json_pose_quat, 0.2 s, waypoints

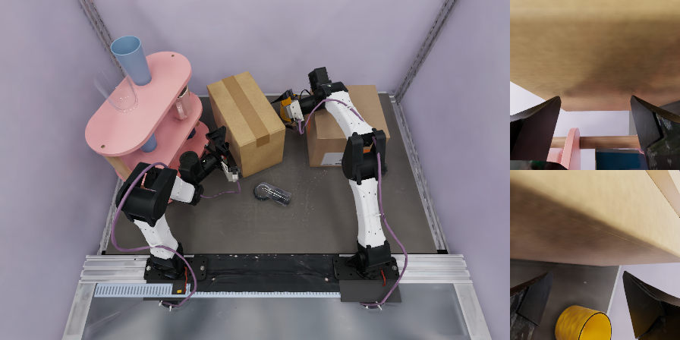R 519 -40 152, -4 92 -39, 65 32 69, 85. L 418 148 143, 73 -69 -3, -4 0 -100, 85. Camera -163 15 951, 49 3 -87, 0 -100 -3
{"right": {"position": [0.519, -0.040, 0.152], "rotation": [0.207, -0.279, -0.787, -0.511], "gripper": 0.085}, "left": {"position": [0.418, 0.148, 0.143], "rotation": [0.266, -0.295, 0.654, -0.644], "gripper": 0.085}}

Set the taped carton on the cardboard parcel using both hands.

{"right": {"position": [0.518, -0.024, 0.157], "rotation": [0.192, -0.289, -0.783, -0.516]}, "left": {"position": [0.430, 0.149, 0.146], "rotation": [0.267, -0.288, 0.654, -0.647]}}
